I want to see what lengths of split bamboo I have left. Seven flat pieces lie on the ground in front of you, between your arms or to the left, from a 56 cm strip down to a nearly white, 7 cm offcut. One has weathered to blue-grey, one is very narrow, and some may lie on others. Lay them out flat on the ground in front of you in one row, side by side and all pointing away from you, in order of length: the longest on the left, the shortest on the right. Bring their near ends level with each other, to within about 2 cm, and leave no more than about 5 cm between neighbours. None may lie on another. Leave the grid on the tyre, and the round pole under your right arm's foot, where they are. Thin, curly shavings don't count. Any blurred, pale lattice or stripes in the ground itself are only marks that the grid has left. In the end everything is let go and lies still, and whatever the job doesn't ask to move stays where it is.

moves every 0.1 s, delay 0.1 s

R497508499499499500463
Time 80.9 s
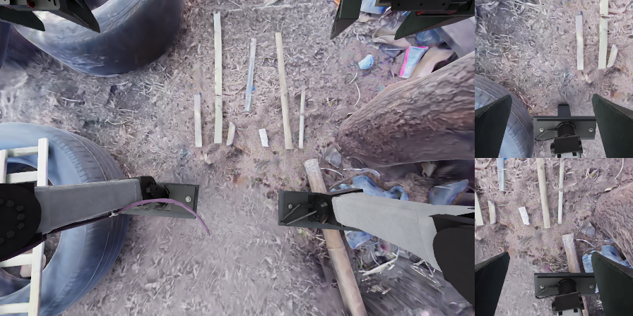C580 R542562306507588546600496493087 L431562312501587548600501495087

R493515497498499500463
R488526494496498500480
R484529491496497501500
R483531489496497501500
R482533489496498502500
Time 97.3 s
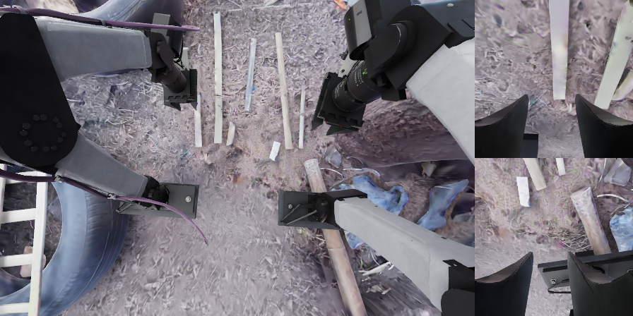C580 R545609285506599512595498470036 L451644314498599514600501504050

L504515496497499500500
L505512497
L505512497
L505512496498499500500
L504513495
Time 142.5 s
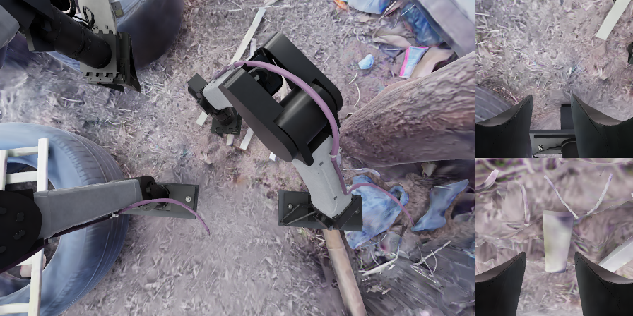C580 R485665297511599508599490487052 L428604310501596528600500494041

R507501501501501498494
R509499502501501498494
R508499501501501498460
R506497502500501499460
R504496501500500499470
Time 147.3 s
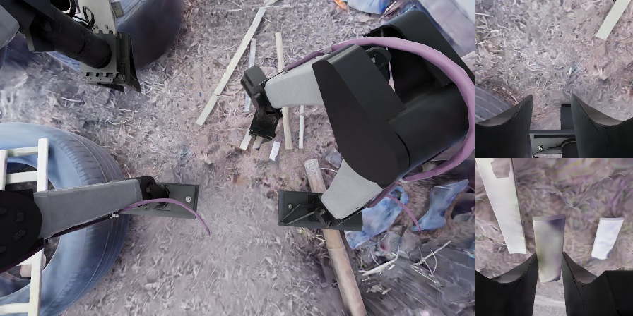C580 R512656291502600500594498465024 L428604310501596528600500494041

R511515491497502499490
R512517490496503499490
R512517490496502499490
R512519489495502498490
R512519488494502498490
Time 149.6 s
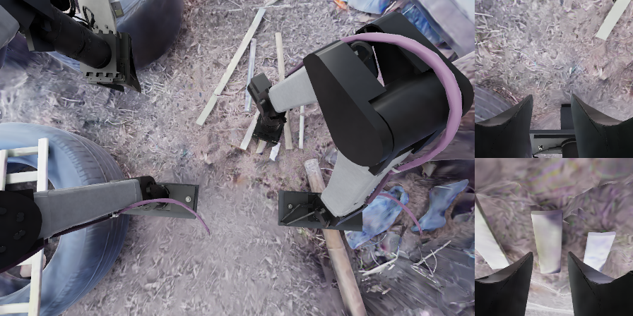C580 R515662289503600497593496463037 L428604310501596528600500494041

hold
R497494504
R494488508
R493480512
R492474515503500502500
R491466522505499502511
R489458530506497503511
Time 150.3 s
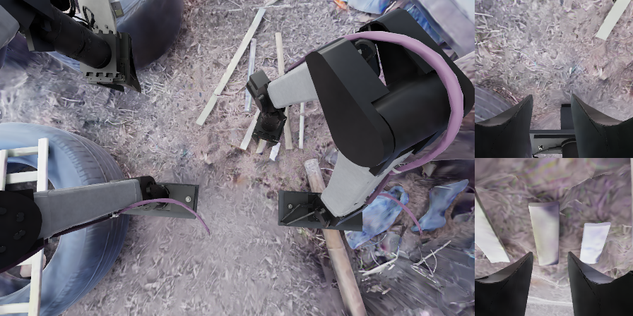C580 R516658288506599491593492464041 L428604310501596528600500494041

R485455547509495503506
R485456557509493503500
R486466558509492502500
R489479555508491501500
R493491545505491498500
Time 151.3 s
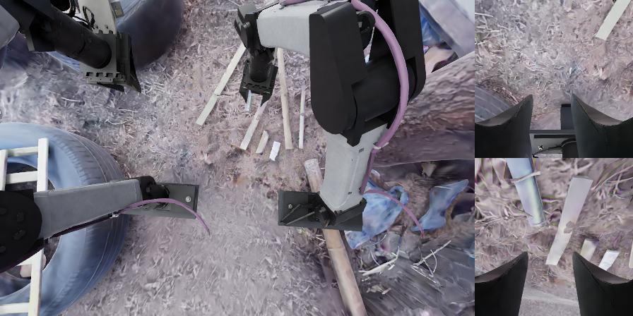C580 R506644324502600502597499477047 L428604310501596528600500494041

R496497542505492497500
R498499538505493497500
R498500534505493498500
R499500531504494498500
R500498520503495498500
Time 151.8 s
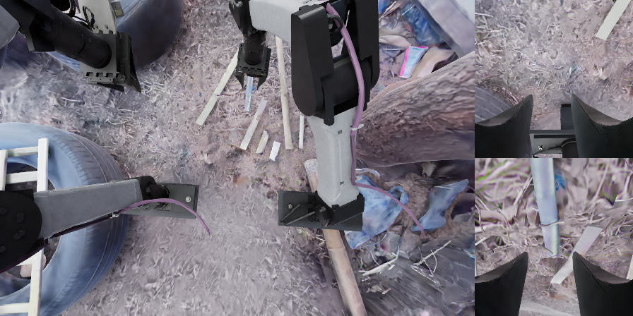C580 R503646338502600506599499485047 L428604310501596528600500494041

R500499518503496498500
R500499516503497498500
R500500518503497498500
R501501515503497498500
R502499512503498498500
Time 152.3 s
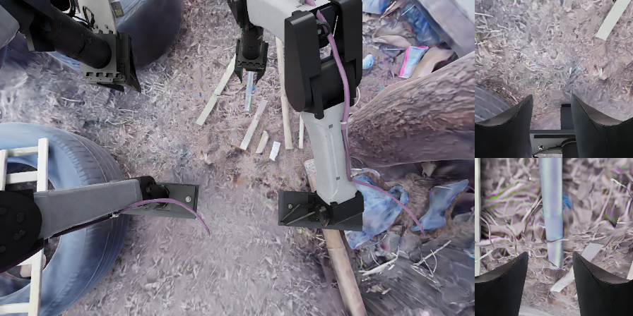C580 R502648342502600507599499488047 L428604310501596528600500494041

R502499510502498498500
R501500511502498498500
R501503511503498498500
R502503509502498498500
R502500507502499497500
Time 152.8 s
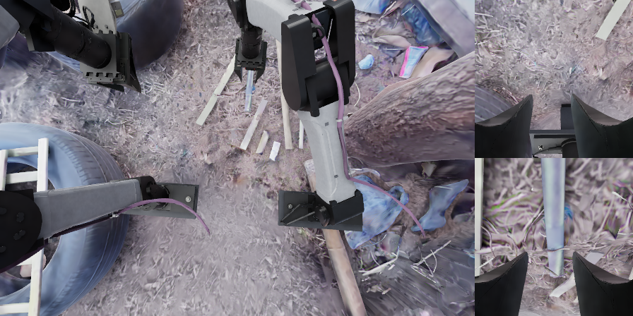C580 R502650344502600507599499489047 L428604310501596528600500494041

R502498507502499498500
R502496507503499498500
R501495507502499498500
R502495506
R501495507503499498500
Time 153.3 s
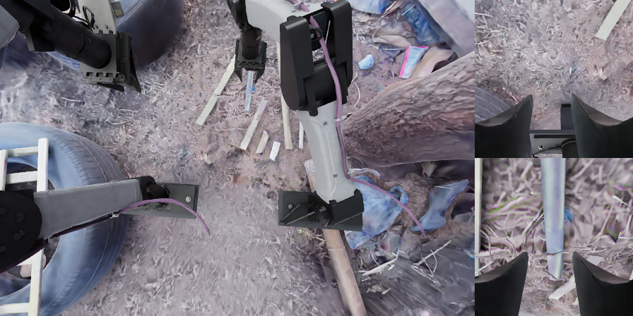C580 R502650345502600508599499490047 L428604310501596528600500494041

R502497504
R501498502
R500498500
R499498501
R499498501
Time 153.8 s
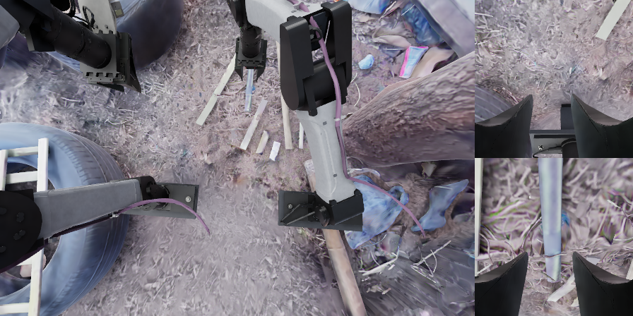C580 R503650346504599509599497490047 L428604310501596528600500494041

R498498501
R498498500
R499498500
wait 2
R501507500
R502516500
R502524499
R504531494
R505534492497500499500
R505534490496501499500
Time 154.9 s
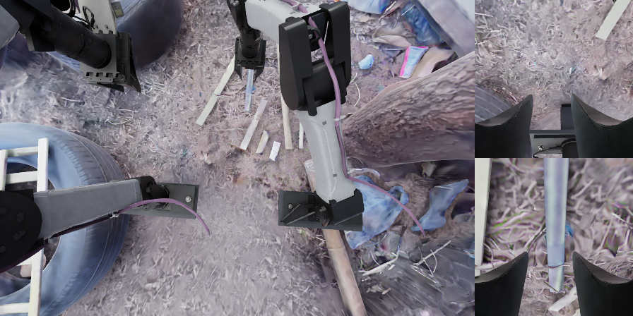C580 R502654348502599513600499491047 L428604310501596528600500494041

R505529490496501499500
R505524491496501499500
R505519493496501499500
R504516493497501499500
R504514494497501499500
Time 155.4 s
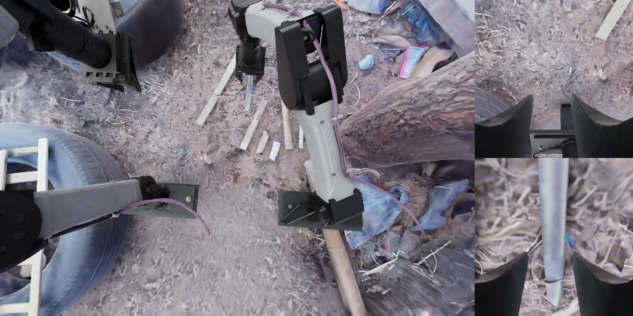C580 R503659347503599512600498491047 L428604310501596528600500494041

R504512494
R504511495
R504512494497501499460
R503511495498500499460
R502508496498500500472
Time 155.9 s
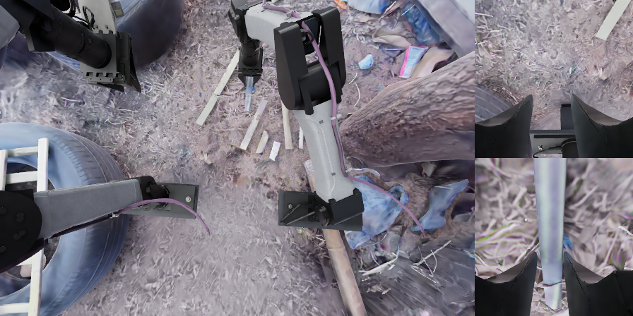C580 R504660347505599511599496491023 L428604310501596528600500494041

R500507495498500501477
R500507495498500501477
R500507495498500501477
R498500499
R497493503
R496482505
R496471506
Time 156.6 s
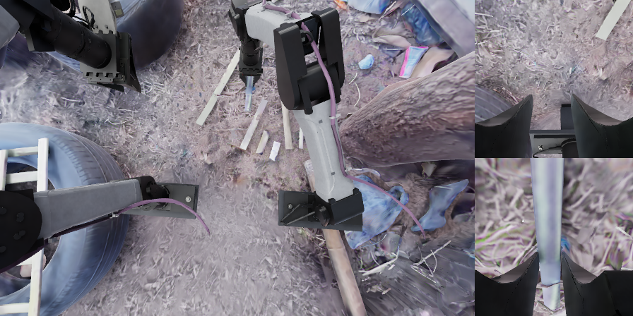C580 R504660347506599509599495491024 L428604310501596528600500494041

R495464508
R494460510503500503490
R494466512505500503490
R494474511505500503490
R495479509504500503490
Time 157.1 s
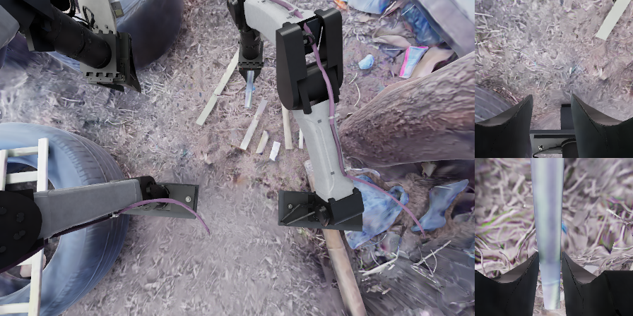C580 R504654347507600507599494491024 L428604310501596528600500494041

R494479509504500503490
R494479509504500503490
R495481508504500503490
R496484507504500503490
R497486504503500502490
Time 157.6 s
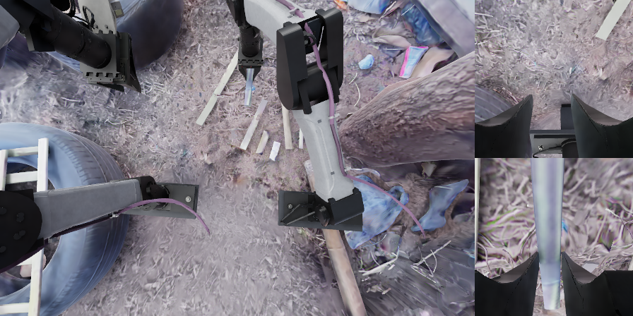C580 R503652348506600508599495491024 L428604310501596528600500494041

R498486503
R498488503
R498491503
R499496501
hold
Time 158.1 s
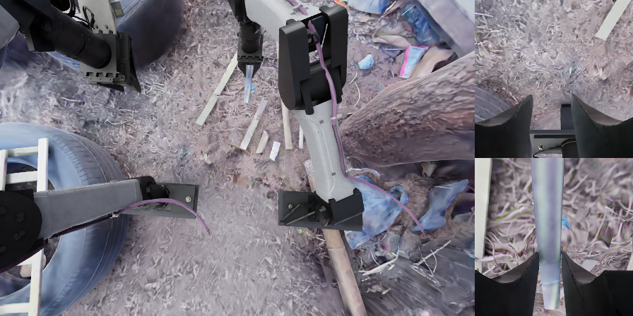C580 R503648349504599510600497491024 L428604310501596528600500494041

hold
hold
R499498495500502500490
R497495491501503500490
R493495483502506500490
R490497479503508499490
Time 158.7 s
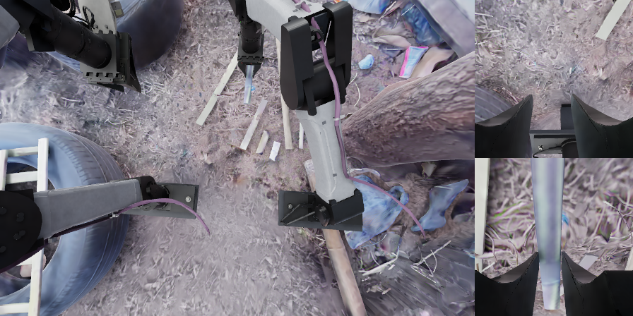C580 R503646347504599512599498488024 L428604310501596528600500494041

R485500469503511498490
R481504461503513497490
R480508457504515496490
R482512457505517496490
R490511471504514496490
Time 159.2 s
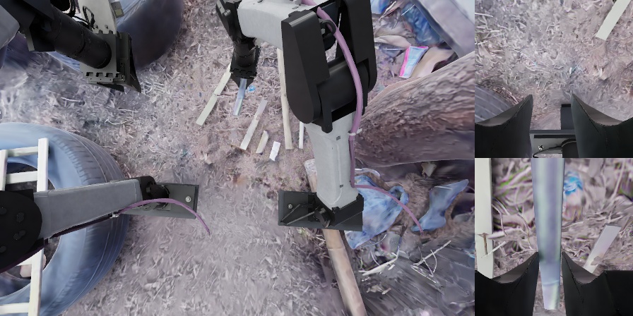C580 R496645333505598517597500474024 L428604310501596528600500494041

R494516475503514495490
R495520479504513495490
R497519480503510495490
R496520482502508495490
R498519488503506496490
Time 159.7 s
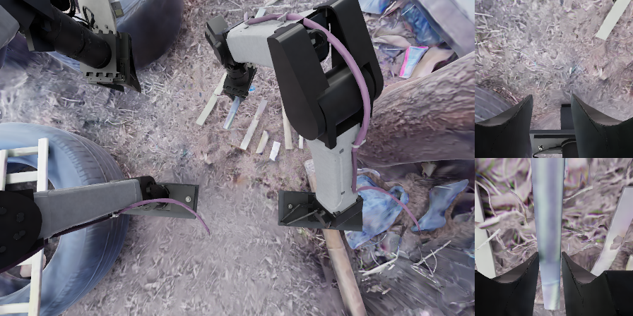C580 R492650324509598518592499462024 L428604310501596528600500494041

R499519490503505496490
R501516490501504496490
R502515492501503496490
R502516493501502496490
R503518492501501495490
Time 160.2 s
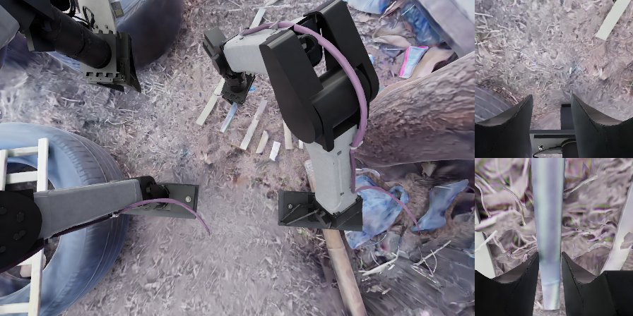C580 R491653323510597520590500457024 L428604310501596528600500494041

R502519491500501495490
R503521491500500495490
R504523491499500495490
R506523490499500495490
R506522490498500494490
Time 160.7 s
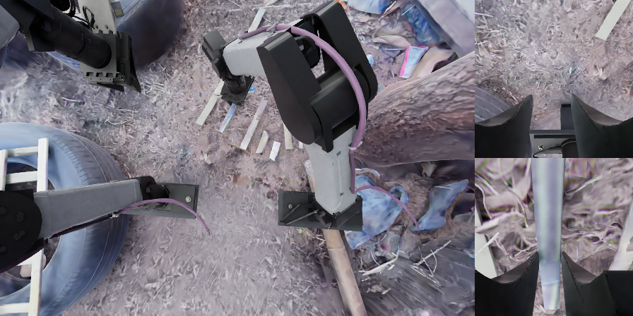C580 R490654324509597522590502456024 L428604310501596528600500494041

R506521489498500494490
R506520490498500494490
R506520490498500494490
R506520490498500494490
R506519490497499495490
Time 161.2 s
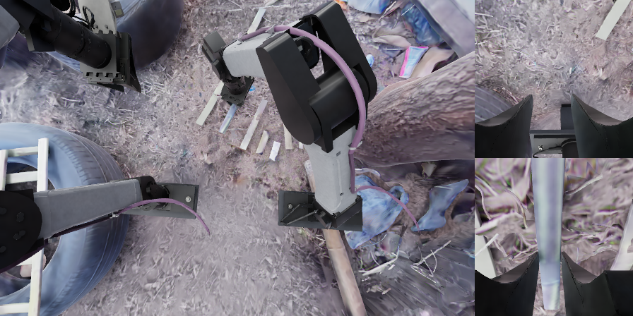C580 R491656323511597523590501456024 L428604310501596528600500494041

R505515492497500496490
R503508497
R501502500
hold
hold
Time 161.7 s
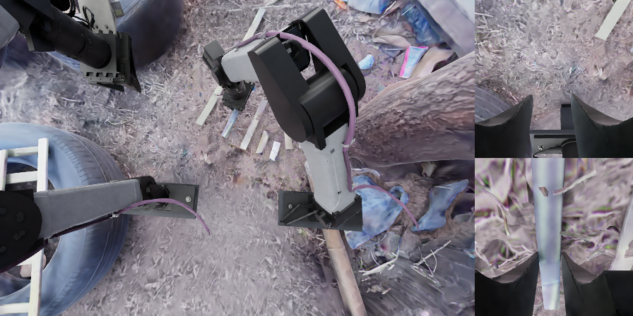C580 R492659321514597520590496456024 L428604310501596528600500494041

hold
R499500500500500500514
R499500500500500500514
R499500500500500500512
hold
hold
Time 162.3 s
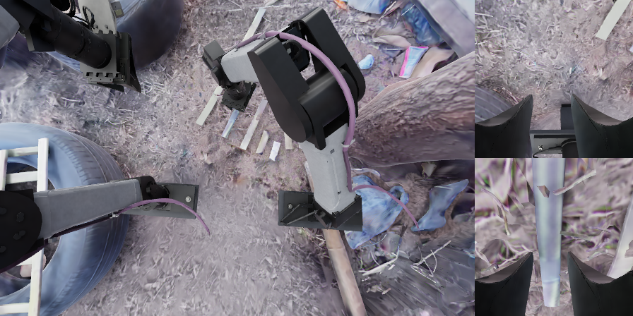C580 R492660321514597520590496456036 L428604310501596528600500494041

hold
R497493505
R494487509
R495480510
R498476509502499502500
R511472503501497502500
R519463504501495503500
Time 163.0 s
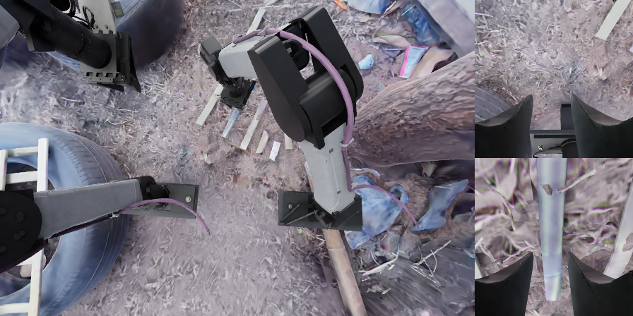C580 R492657321516597518590493456036 L428604310501596528600500494041

R529459502501493504500
R537462502501492505500
R536471499499492505500
R536479496498491504500
R537484495498489505500
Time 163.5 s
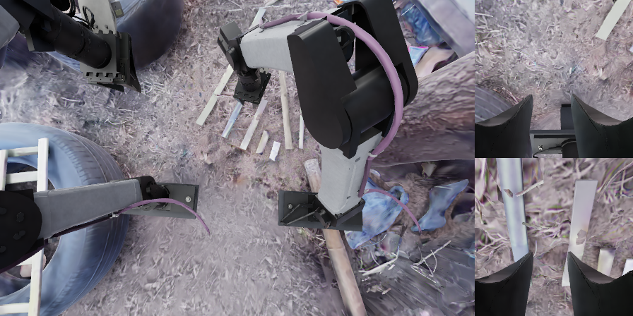C580 R506648320515598517592493462036 L428604310501596528600500494041

R538485496499489505500
R539485497499489505500
R539486497499488505500
R537487496499488506500
R539488496500488506500
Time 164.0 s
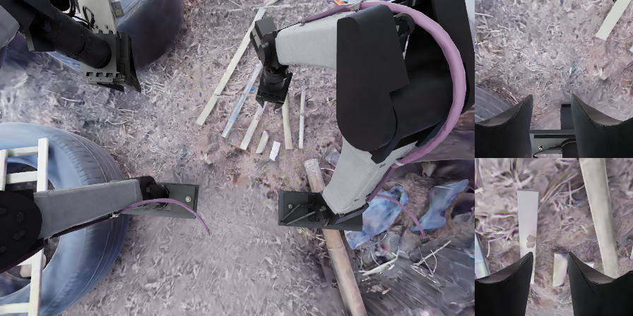C580 R523647317512599512595492471036 L428604310501596528600500494041

R539489496500487506500
R537489496500487505500
R535491496500487505500
R532493497501488505500
R528494498501489505500
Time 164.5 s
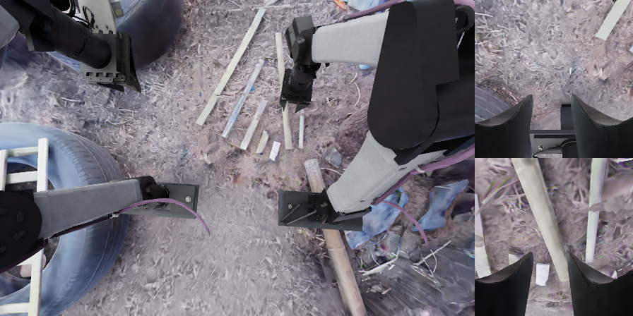C580 R540647315509599508598493481036 L428604310501596528600500494041

R518493500502492504500
R513494501503493504500
R512495500503494504500
R513496500502495504500
R512496500502495504500
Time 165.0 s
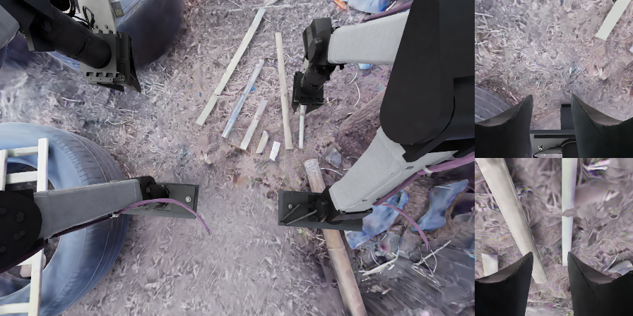C580 R547649314508599507599493488036 L428604310501596528600500494041

R509496501503496504500
R506499500502496504500
R505500499502497504500
R505502499502497504500
R504503498501498504500
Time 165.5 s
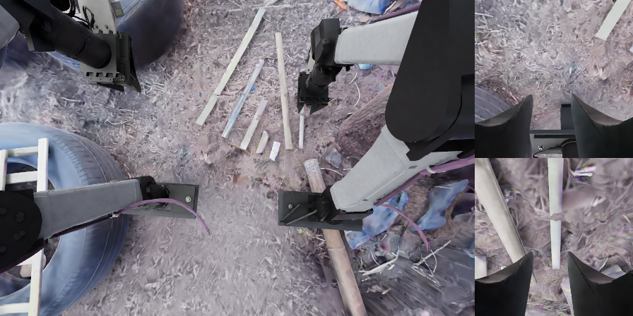C580 R550649314507599508599494491036 L428604310501596528600500494041

R502501498501498504500
R501501498500499504500
R500501497500499504500
R500500498500499504500
R500500498500499504500
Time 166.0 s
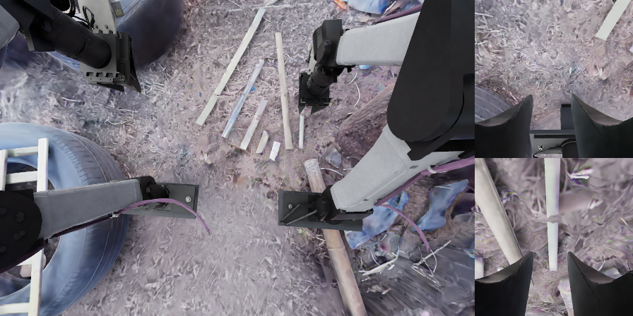C580 R550650314507599509599494492036 L428604310501596528600500494041

R500500498500499504500
R500500498
hold
hold
hold
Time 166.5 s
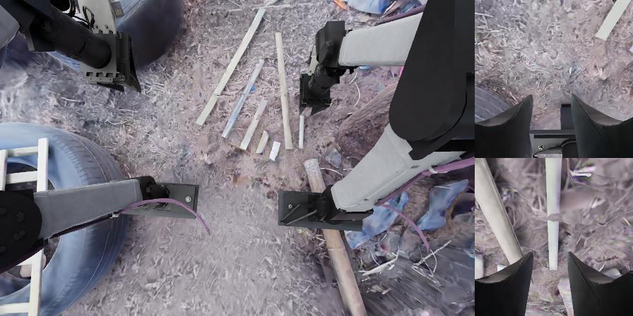C580 R550650314503600508600497493036 L428604310501596528600500494041

hold
hold
hold
R502506500
R503513500
R503520498
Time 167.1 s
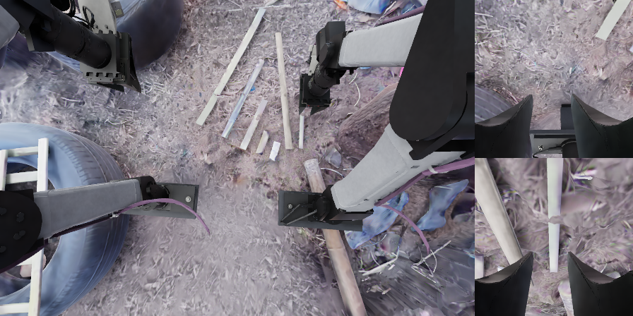C580 R551651315503599511600498493036 L428604310501596528600500494041

R502525495
R501527492496500499500
R501525492497500499500
R501521494
R501518494497500499500
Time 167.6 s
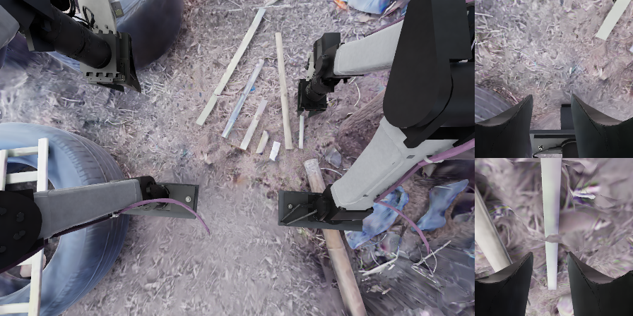C580 R551659315503599512600498493036 L428604310501596528600500494041

R501516495497500499500
R500514496
R501510495
R501508495497500499500
R501507495
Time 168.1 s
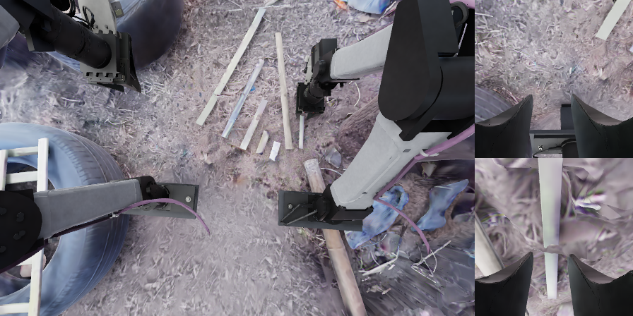C580 R551662314503599511600498493036 L428604310501596528600500494041

R500506496
R501506496
R501505497498500499463
R501504497498500499463
R500502499499500500485
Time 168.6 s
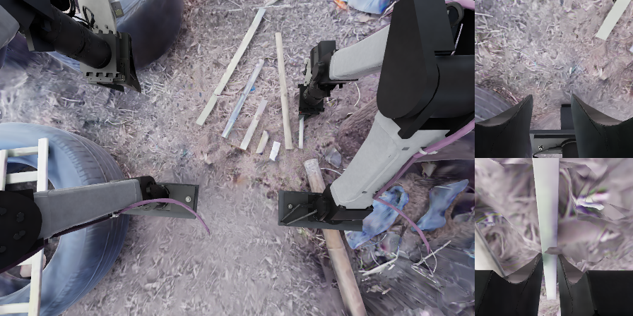C580 R551663313503600510600498493013 L428604310501596528600500494041

R500501500499500500487
R500501500500500500487
R500501500500500500487
R500495504
R500489508
R500480511
R500472512
R500463512504501500490
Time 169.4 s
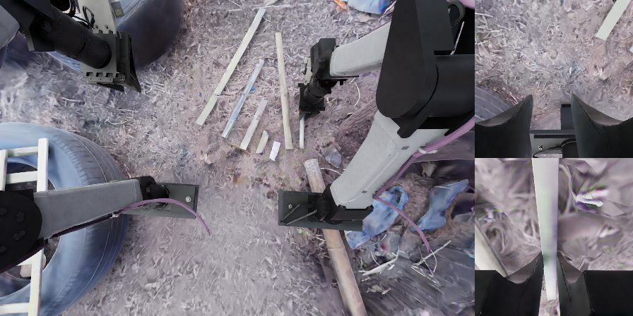C580 R551661312503600504600497493014 L428604310501596528600500494041

R500453515506501500490
R500451521509500500490
R500454522510500500490
R500468517508500500490
R500478513507500500490
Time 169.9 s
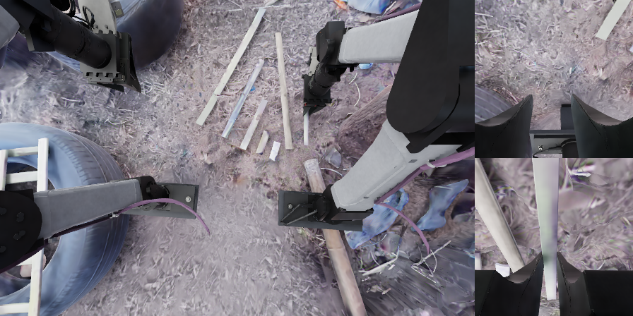C580 R551650314503600505600497493014 L428604310501596528600500494041

R500483512506501500490
R500484511506500500490
R500484511506500500490
R500484511506500500490
R500486510505500500490
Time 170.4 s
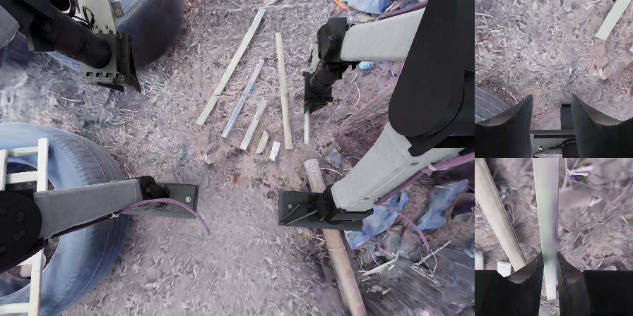C580 R551648315503600507600498493014 L428604310501596528600500494041

R500490507504500500490
R500496503
hold
hold
hold
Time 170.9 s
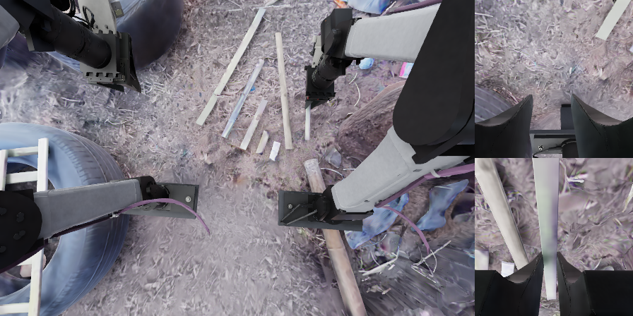C580 R551645317503599510600498493014 L428604310501596528600500494041

R491498499500502500490
R482495499500504500490
R469495500501507500490
R459496502503509500490
R467497503503509499490
R467498502502511499490
